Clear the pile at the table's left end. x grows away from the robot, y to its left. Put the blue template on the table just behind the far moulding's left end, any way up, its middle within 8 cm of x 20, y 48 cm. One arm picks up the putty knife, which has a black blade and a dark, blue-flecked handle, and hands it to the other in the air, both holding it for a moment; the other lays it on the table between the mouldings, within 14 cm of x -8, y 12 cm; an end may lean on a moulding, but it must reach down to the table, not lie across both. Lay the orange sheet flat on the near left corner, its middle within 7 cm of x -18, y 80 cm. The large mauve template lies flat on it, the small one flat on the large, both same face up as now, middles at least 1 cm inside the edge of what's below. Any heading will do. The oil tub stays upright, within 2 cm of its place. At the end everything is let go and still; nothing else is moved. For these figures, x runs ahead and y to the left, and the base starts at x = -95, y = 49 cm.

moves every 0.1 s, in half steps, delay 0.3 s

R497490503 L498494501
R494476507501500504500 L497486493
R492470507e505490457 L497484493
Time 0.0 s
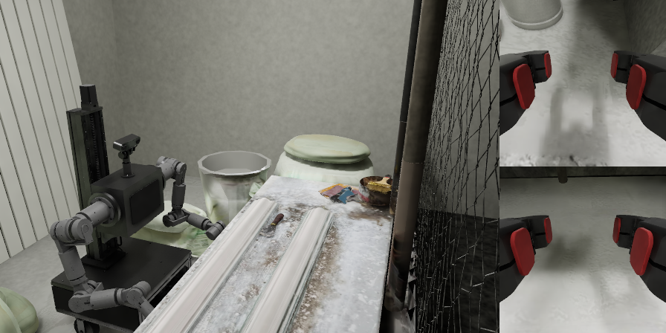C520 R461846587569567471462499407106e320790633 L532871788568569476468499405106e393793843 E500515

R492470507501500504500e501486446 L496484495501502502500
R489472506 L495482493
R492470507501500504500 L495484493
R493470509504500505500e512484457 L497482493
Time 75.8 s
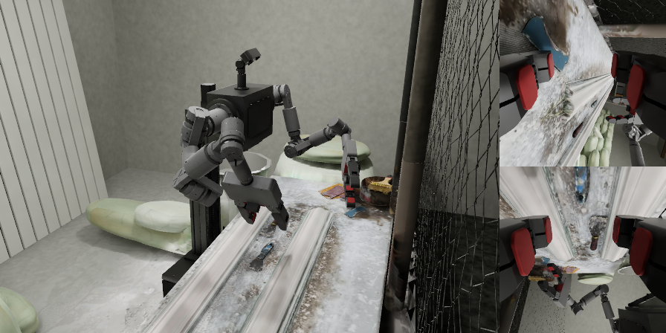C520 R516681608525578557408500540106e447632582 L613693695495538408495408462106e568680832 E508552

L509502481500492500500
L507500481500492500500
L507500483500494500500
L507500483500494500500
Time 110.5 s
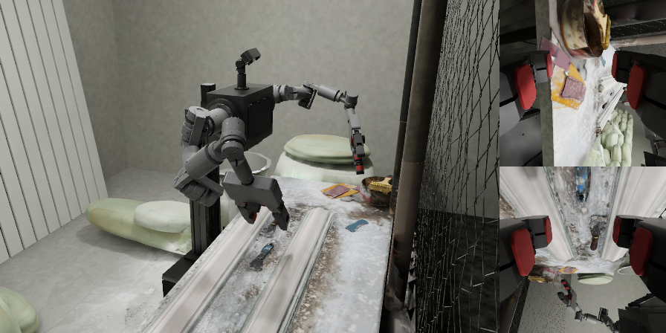C520 R516681608525578557408500540106e447632582 L639685774501545411486412455106e582609901 E508552

L503502503501496504500e498492501
L503498501
hold
hold
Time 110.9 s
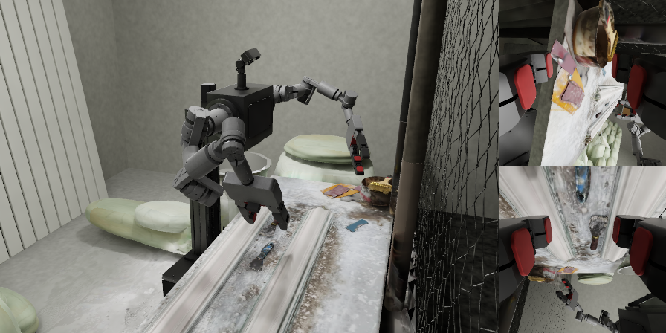C520 R516681608525578557408500540106e447632582 L641687776505547412497412452106e581604902 E508552

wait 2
L506502500498500501500e502506499
L516512499493498498500e504536499
L529524493486498496500e506572494
L529550491482498497500e512602484
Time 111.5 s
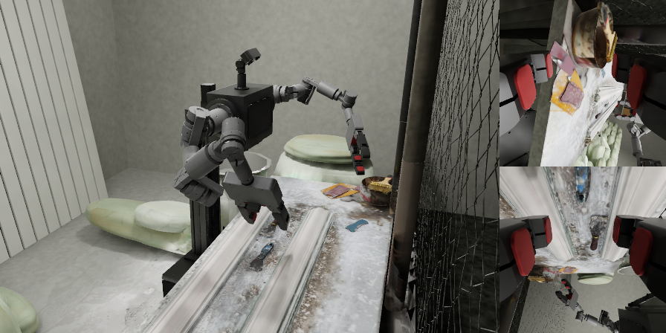C520 R516681608525578557408500540106e447632582 L641687776504547412498412453106e582607902 E508552

L521562479479500498500e512618471
L508568466477500499500e510624457
L489570451477502501500e507618448
L475564447482502502500e504600444
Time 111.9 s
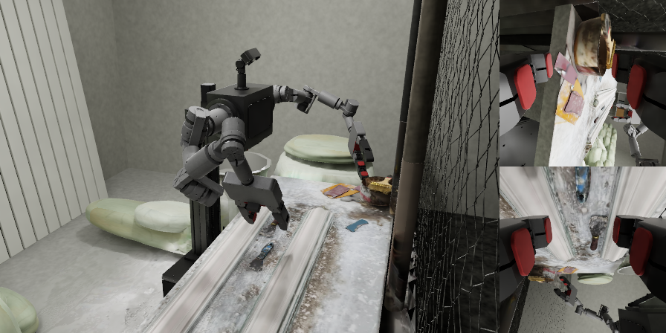C520 R516681608525578557408500540106e447632582 L648696775508536407496407464106e583623898 E508552

L470550451486504502500e502576451
L479530467490502501500e502546466
L491510484e502518485
L499500496
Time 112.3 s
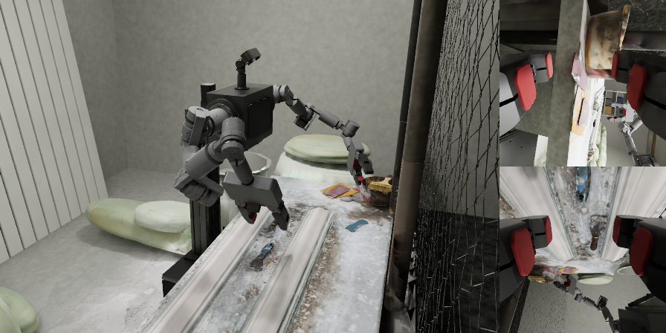C520 R516681608525578557408500540106e447632582 L643711764505522403496403477106e584644889 E508552

hold
hold
hold
hold
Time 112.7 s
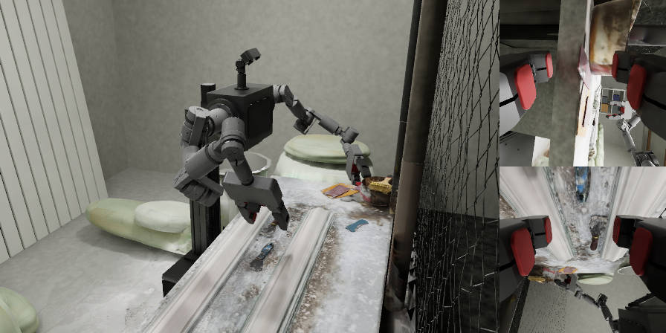C520 R516681608525578557408500540106e447632582 L643711763505521402496402479106e584647887 E508552

L500498500500500500460
L500500500500500500460
L500500500501500502460
L500498500500500500460
L500496500500500500496
L498500501500500500473
hold
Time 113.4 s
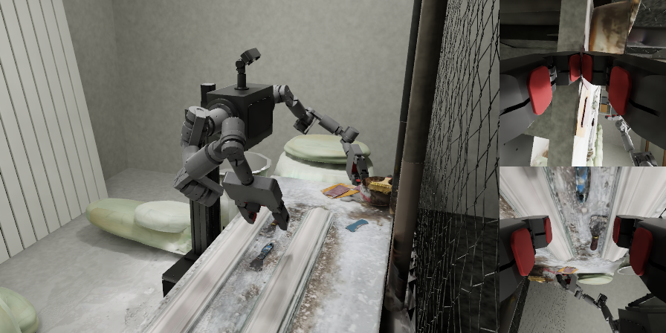C520 R516681608525578557408500540106e447632582 L643710763506521402496402479029e584647887 E508552

hold
hold
L500476500
L500454500
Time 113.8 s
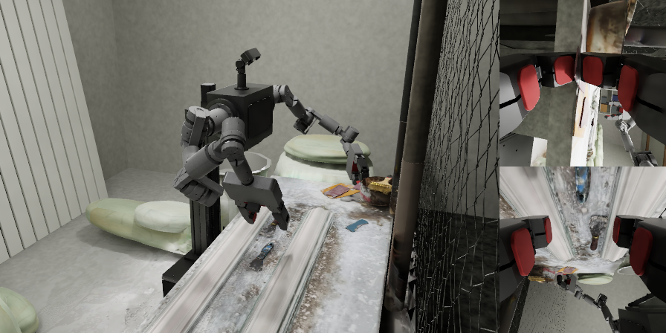C520 R516681608525578557408500540106e447632582 L643710763506520402496402480001e584646888 E508552

L501444502
L501442502e483482526
L501444502e480488523
L499450503
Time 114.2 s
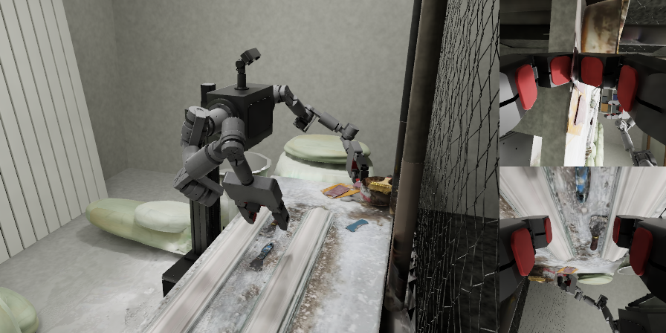C520 R516681608525578557408500540106e447632582 L643703763505521402496402479001e583643891 E508552

L498470501
L500490500
hold
hold
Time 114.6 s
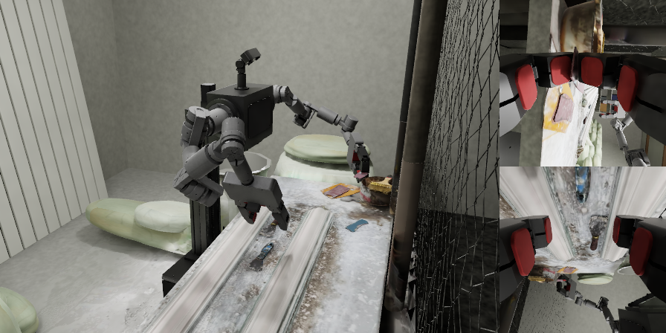C520 R516681608525578557408500540106e447632582 L643693763506521402495402479001e581639895 E508552

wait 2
L488496495506504500499
L479492492511506501499
L476488491512506498499
L479490492512504498499e496474514
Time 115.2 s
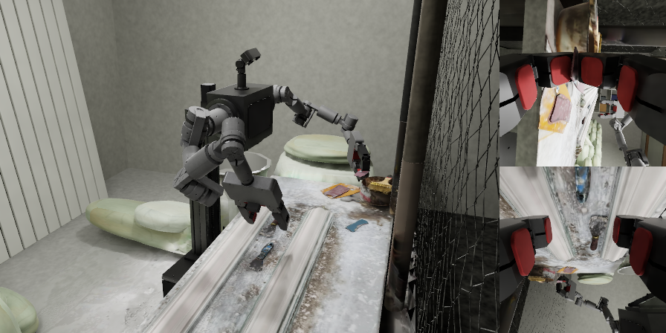C520 R516681608525578557408500540106e447632582 L642694763505523403496403477001e581637896 E508552

L476492491513504500499e497478509
L482498495508504500499
L482498495508504500499
L478496490510504499499
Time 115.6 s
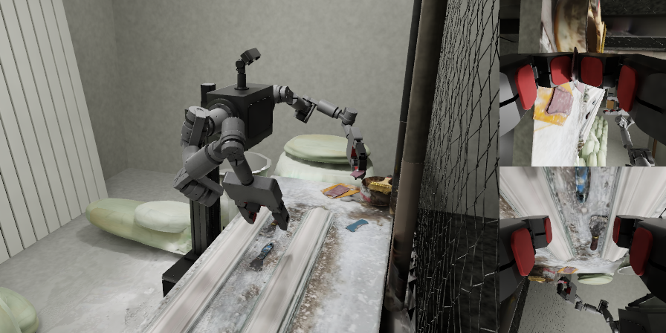C520 R516681608525578557408500540106e447632582 L637691760501531405495405469001e582630898 E508552

L476494489510506499499
L476494491510506499499
L476494491510504499499
L478494490508504500499
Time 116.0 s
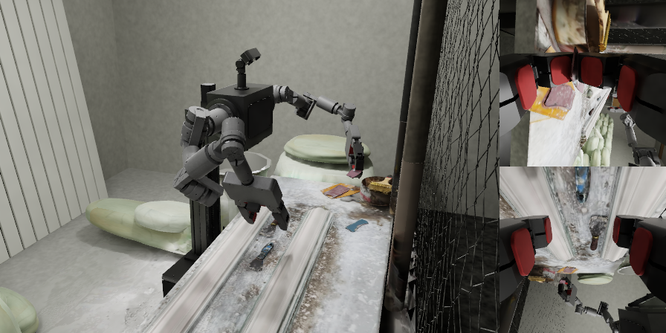C520 R516681608525578557408500540106e447632582 L631690758497538407493408463001e583624899 E508552

L479500492508504500499
L476502491508504500499
L476502489508504498499
L476502489508504498499
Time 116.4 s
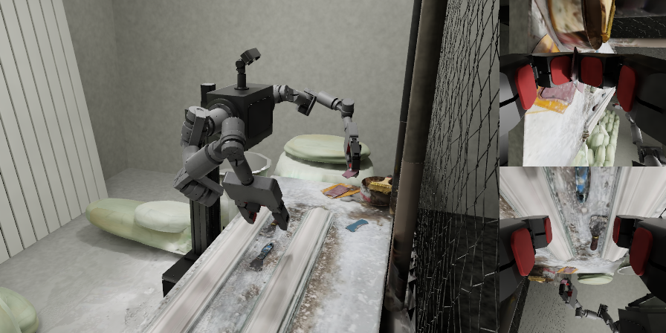C520 R516681608525578557408500540106e447632582 L627690757495543410492410458001e584620899 E508552

L476502491508504500499
L476502491508504500499
L481502491506502498499
L479502492506502498499
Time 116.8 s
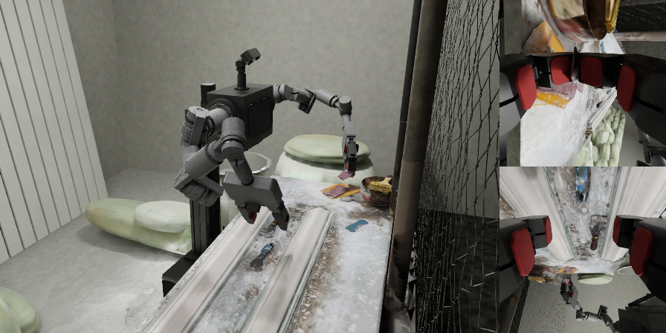C520 R516681608525578557408500540106e447632582 L621691755492548413491412453001e585617899 E508552

L476504491506504500499
L476504489506504500499
L476504489506504498499
L474504489506504498499
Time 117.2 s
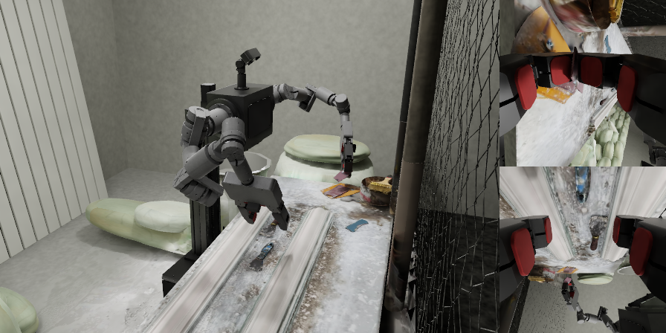C520 R516681608525578557408500540106e447632582 L617691753491552415489415449001e586614898 E508552

L476504489508502500499e510482493
L476504489508502500499e512482490
L487500491
L497510497
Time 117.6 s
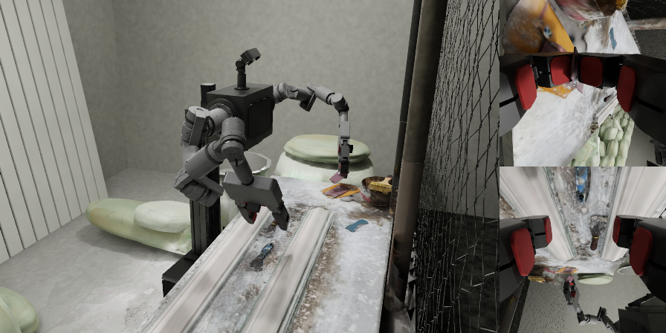C520 R516681608525578557408500540106e447632582 L611693751489557418489418444001e587613897 E508552

L500522500
L500526500
L500520500
L500514500
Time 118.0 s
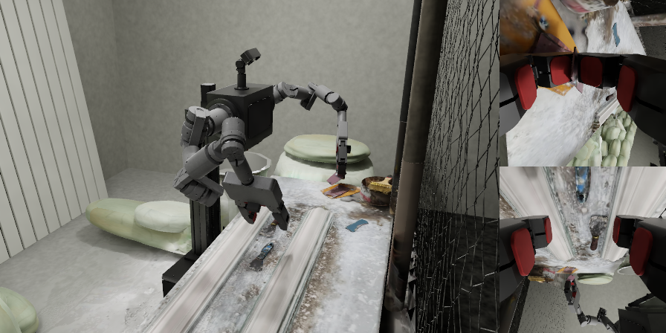C520 R516681608525578557408500540106e447632582 L609695749489558419488419443001e589612896 E508552

L500504500500502500520
L500498500500502500520
L498494501500500500540
L500490500500500500516
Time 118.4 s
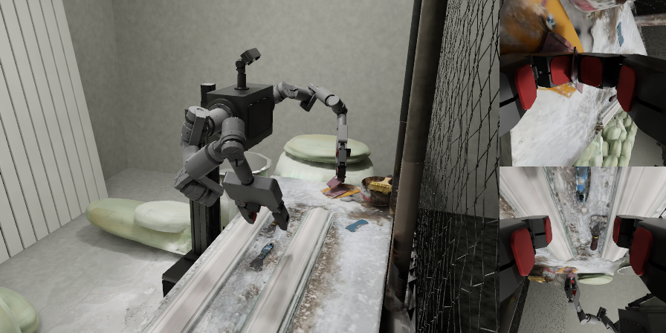C520 R516681608525578557408500540106e447632582 L609699750488558420488419443002e589614896 E508552

L500486500499500498527
L500486500500500500525
L500484500500500500526
L497482499500500500521
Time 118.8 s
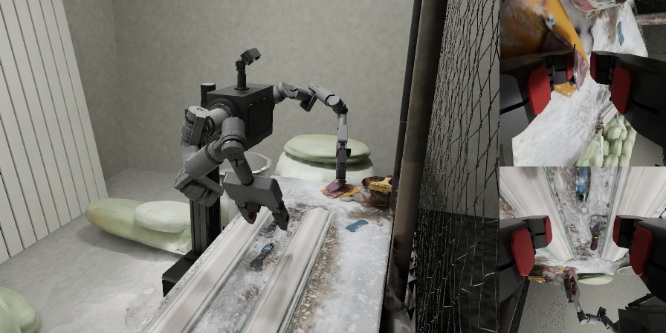C520 R516681608525578557408500540106e447632582 L609697750488558420487419443061e589614896 E508552

L501482504500500500527
L503480510500500500519
L505470536500500500506
L509460562
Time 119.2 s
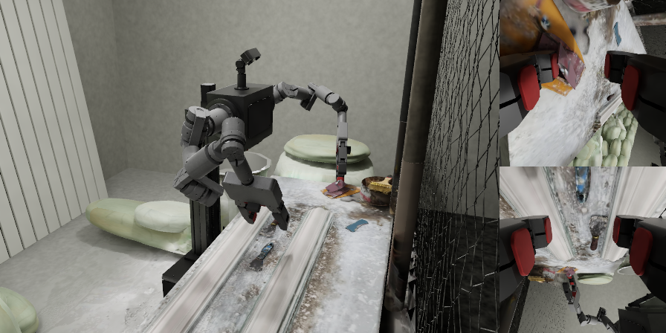C520 R516681608525578557408500540106e447632582 L609694750488558419487419443101e588611897 E508552

L510448558512500498500
L507442542525500499500
L513438515534500494500
L517440495537500491500e572514428
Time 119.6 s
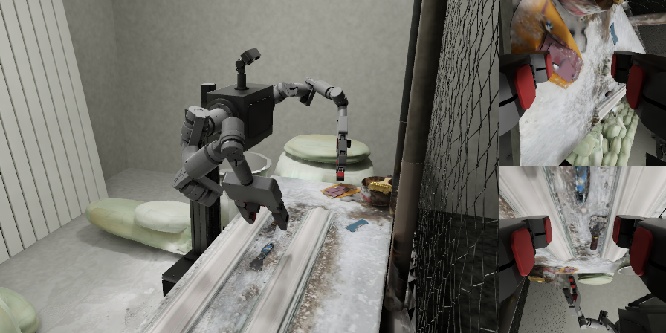C520 R516681608525578557408500540106e447632582 L611687760488561422488421440106e587605898 E508552

L522440483534502489500e591504395
L519442480533502492500
L514446479534502494500
L514446479536502493500e573498314
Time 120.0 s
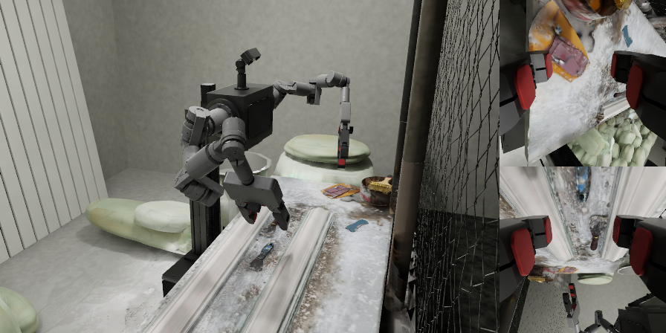C520 R516681608524578557408500539106e448632582 L613674761491579439485439423106e595605886 E508552

L509468487520502496500e543520374
L498492494
hold
hold
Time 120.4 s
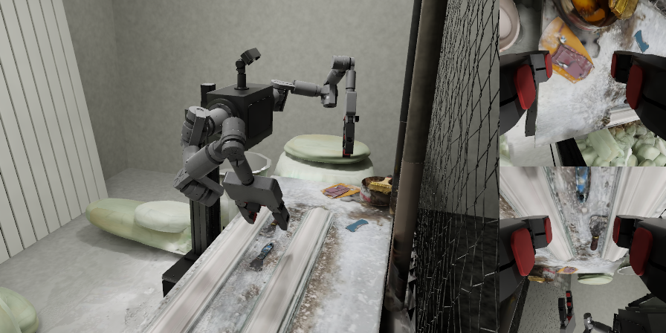C520 R515681608525578557408500540106e447632582 L616664755494590456483456412106e609603861 E508552

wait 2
L501506496501504497500e502502493
L500526485504514492500e506510473
L499552471508528487500e509522449
L495574458511540482500e511532427
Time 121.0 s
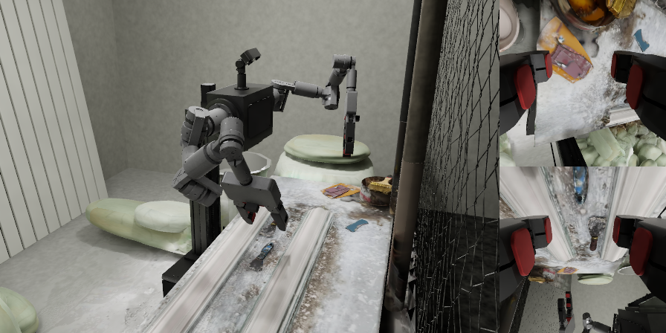C520 R515681608525579557408500540106e446632582 L617665756494590457482457412106e610605855 E508552

L490586447512550479500e508540412
L483592438514558477500e503544401
L477592434513562475500e493548397
L471584434511562476500e486548402
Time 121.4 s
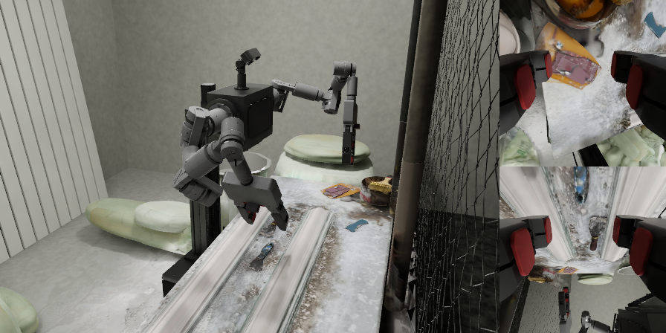C520 R515681608524578557408500540106e447632582 L616679748494594465453467418106e611611843 E508552

L470572436509558476500e480544410
L471556442506550479500e478536423
L476538455503538484500e480526443
L485522473503522491500e487516464
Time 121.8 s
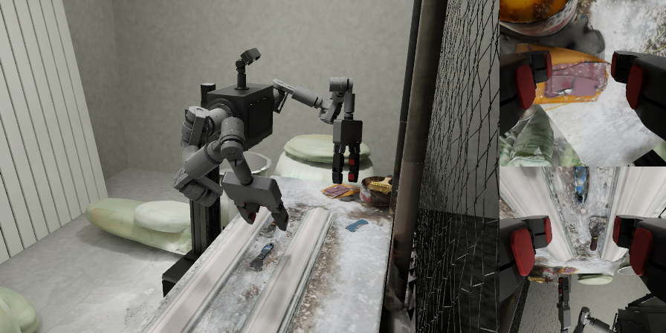C520 R515681608524578557408500540106e447632582 L611696734499597475418485445106e610619824 E508552

L495508489501508497500e493504483
hold
hold
hold
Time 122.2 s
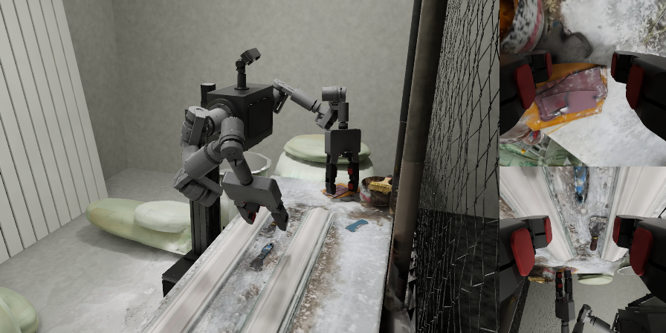C520 R515681608524578557408500540106e447632582 L607702728501597477408492462106e607624814 E508552

hold
L501500497
L503502495
L505502494e487528479
L505502494e482536474
L503504495
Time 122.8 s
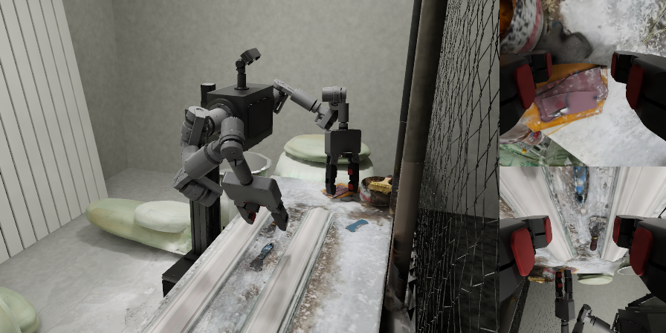C520 R515681608524578557408500540106e447632582 L607702728501598478408492461106e606625813 E508552

L505502494
L505502494501500497500e486518481
L505502494e483524478
L503502495
